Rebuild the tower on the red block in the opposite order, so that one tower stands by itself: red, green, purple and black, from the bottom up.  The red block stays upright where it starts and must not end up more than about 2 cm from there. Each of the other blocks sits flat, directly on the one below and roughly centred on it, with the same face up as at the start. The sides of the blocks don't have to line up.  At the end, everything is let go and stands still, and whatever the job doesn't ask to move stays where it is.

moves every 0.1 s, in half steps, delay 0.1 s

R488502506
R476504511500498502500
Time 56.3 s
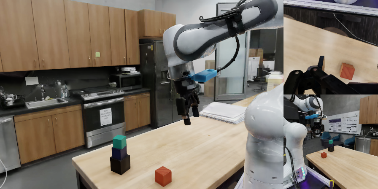C511 R546566420522597491444505417089e627478358

R455508521502496504500
R437508532502494506500
R415510541502492506500
R397512547500492506500
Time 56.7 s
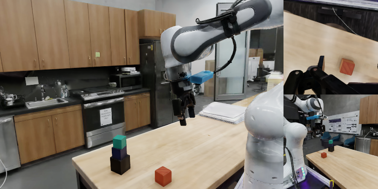C511 R541567423519598492444504417089e624476361

R376516556500488508500
R362522564500488508500
R350524569500486508500
R344528571498486508500
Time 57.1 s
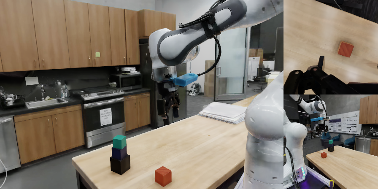C511 R526569431514599496447504415089e612469370

R340528573498484508500
R338530575500484510500
R336530577500484510500
R338530577500484510500
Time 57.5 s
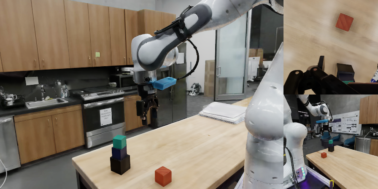C511 R505573441509600497452502412089e595465383

R348526573500486508500
R358526570502486508500
R374522562502488508500
R388520555504488506500
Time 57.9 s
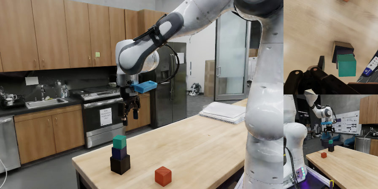C511 R484577450504600498456500410089e579466395

R409516547504488506500
R423512538504490504500
R445508530502492504500
R459504523502492502500
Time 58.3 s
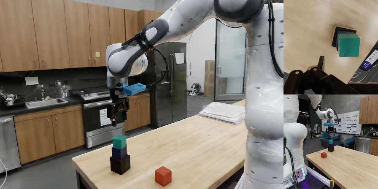C511 R472579456501600499459499409089e569469402

R472502517502494502500
R482500511502494502500
R488500508
R490498506
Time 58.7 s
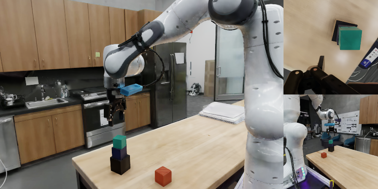C511 R469580458500600499460499408089e567470403

R490498506
R490500506
R492500504
R494502504
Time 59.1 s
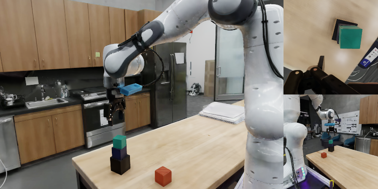C511 R469579458500600499461499408089e567470404

R496502502
hold
hold
hold
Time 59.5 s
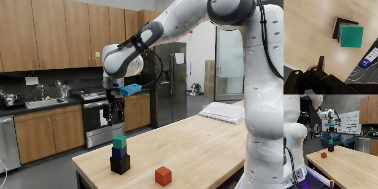C511 R468580458500600500462500408089e566471404

hold
R506508494
R508518490
R513532482
R521546475500504500500
R527560469
R529570467500506500500
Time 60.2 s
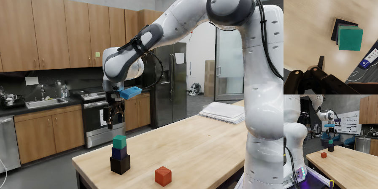C511 R469584457500600500463499407089e565471404

R523572473500506500500
R519570481500508500500
R514558488502508498500
R510550492502508498500
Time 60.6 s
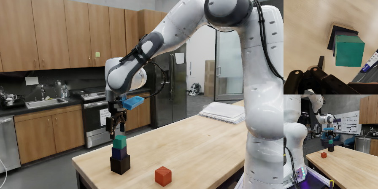C511 R471594454500600499463499407089e564472405

R508536494502508500500
R508526494500508500500
R510514496500508500460
R510506496500508500460
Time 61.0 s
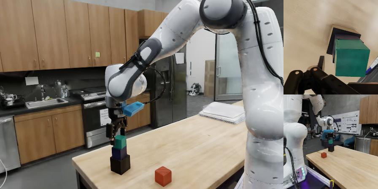C511 R471600453500600499463499407088e561473407

R510502496500508500460
R510500496500508500460
R510500496500508500460
R510500496500508500460
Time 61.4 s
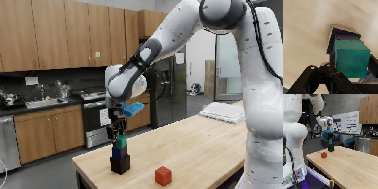C511 R471600453500600499463499407054e561473407

R510500496500506500460
R510500496500504500460
R510500496500502500460
R510500496500500500460
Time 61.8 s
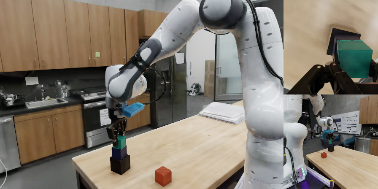C511 R471600453500600500460499408045e561473407

R508500498
R506500498
hold
hold
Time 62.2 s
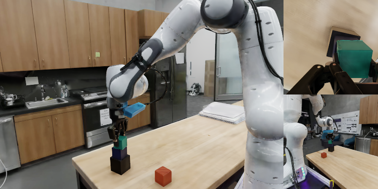C511 R472600453500600500460500408045e562473406

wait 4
R498486502
R498472502
R500446502
R502420500
R534414483
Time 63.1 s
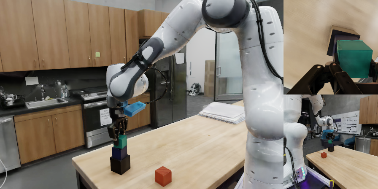C511 R472598453499600500460500408045e564472405

R563418468
R602456447
R636492430
R658520421
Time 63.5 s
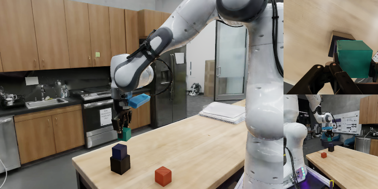C511 R480590449500600501459501409045e572468399

R662532419
R648538428
R634540434
R603544449502498506490
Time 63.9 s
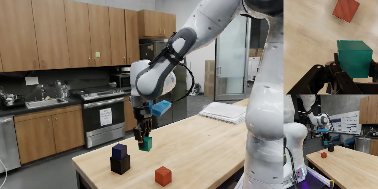C511 R503597438503600499459500409045e585465390

R577550462502498506490
R547548477502498506490
R528546485500498506490
R510530494500496506490
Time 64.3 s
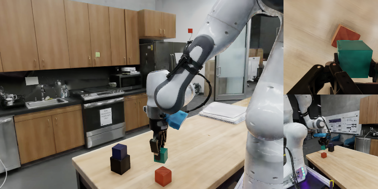C511 R516606431502600500459501409045e591464386

R498520500
R488508504
R484502506
R482498507
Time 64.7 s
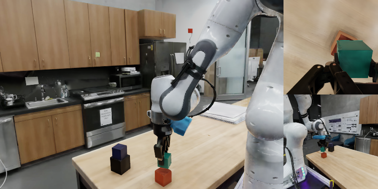C511 R519610430501600501459501409045e590464386

R484496506
R484496506
R484496506
R486496506
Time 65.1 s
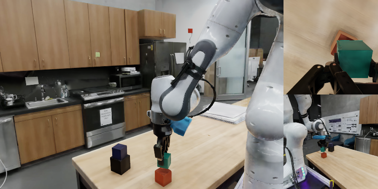C511 R519610430501600501459501409045e590464386

R488498506
R490498506
R494500504
hold
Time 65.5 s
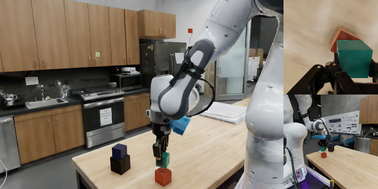C511 R517610431499600500460500408045e590464387

hold
hold
hold
hold
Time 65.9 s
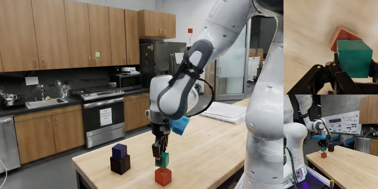C511 R517610431500600500460500408045e589464387

hold
R504504500
R504510500
R506512500
R504516500
R504520500
R504520500
R504522500
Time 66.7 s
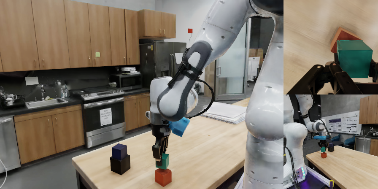C511 R517612431500600500460500408045e587465389

R504522500
R504520500
R504520500
R504520500
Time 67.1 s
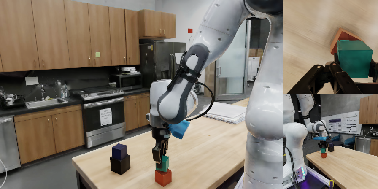C511 R517614431500600500460500408045e585465390

R504518500
R504516500
R504516500
R504514500
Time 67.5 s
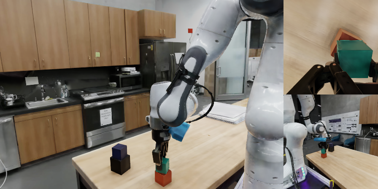C511 R517616431500600499460499408045e583465392

R504514500
R504516498
R500500500500500500490
hold
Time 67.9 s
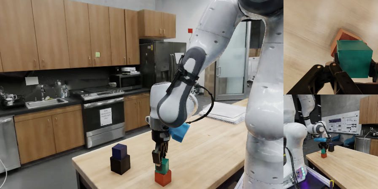C511 R517617431499600500460499408045e582465392

hold
hold
R500500500500500500540
R500500500500500500540
R500500500500500500540
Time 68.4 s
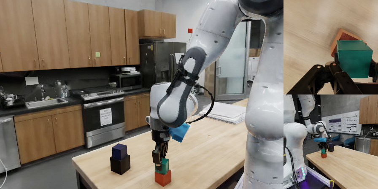C511 R517617431499600500460499408048e582465392

R500500500500500500537
R500500500500500500528
R500500500500500500520
R500500500500500500511
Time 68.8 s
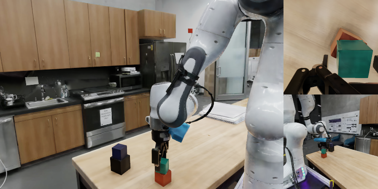C511 R517617431499600500460499408082e582465392

hold
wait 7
R500486500
R500472500
R500446500
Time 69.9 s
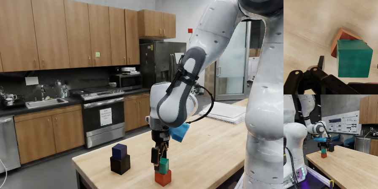C511 R516617432499600500460499409089e583465392

R504422498
R490396504
R476380509500504500500
R441382526500506500500
